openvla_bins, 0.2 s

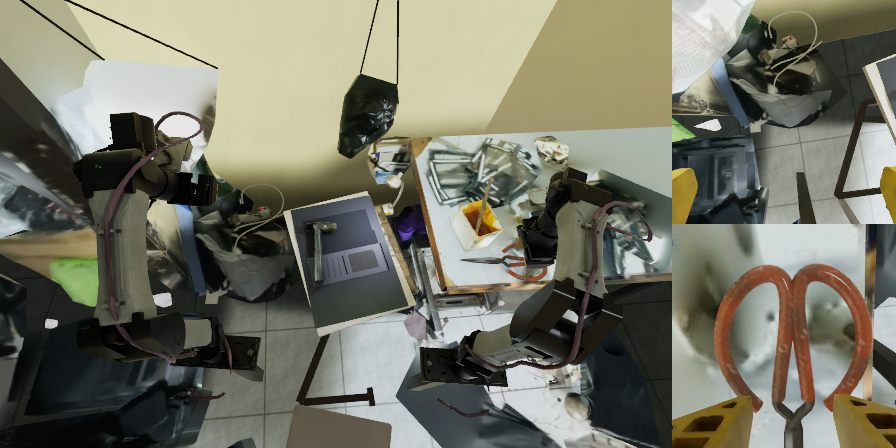R 458 69 830, 12 49 87, -1 87 -49, 41. L -322 -72 740, 0 1 100, 100 7 0, 94. Camera 804, 2 -48 -88

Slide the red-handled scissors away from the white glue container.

128 130 131 128 128 128 111 128 128 128 128 128 128 255
